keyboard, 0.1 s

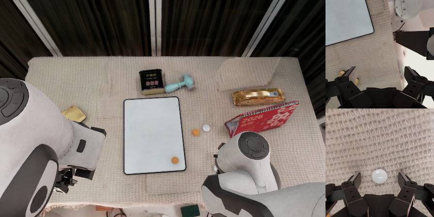R 221 828 123, 0 100 0, -16 0 -99, 68. L -185 557 95, -3 100 -3, -19 -3 -98, 85. Camera 847, 2 92 39, 100 -3 0

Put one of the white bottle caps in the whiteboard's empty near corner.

R> x41
